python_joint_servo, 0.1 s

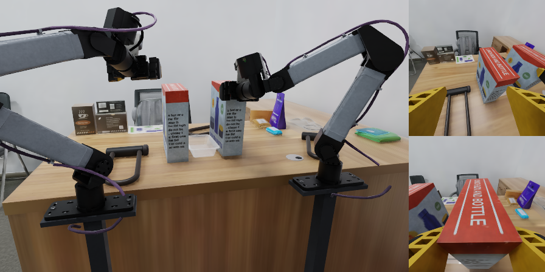R joints 58 68 39 11 54 17, 289 -128 248, 98 3 -19, 3 -100 -3, 75. L joints -51 40 51 -34 -35 -17, 223 204 321, 92 -24 -32, -23 -97 6, 93. Camera -604 174 372, 93 -20 -30, -21 -98 0
right.servo_j([1.004, 1.190, 0.676, 0.191, 0.949, 0.293])
right.gripper.move(0.075)
left.servo_j([-0.896, 0.694, 0.894, -0.598, -0.605, -0.297])
left.gripper.move(0.093)

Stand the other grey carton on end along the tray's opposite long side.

right.servo_j([1.002, 1.219, 0.672, 0.202, 0.954, 0.304])
right.gripper.move(0.064)
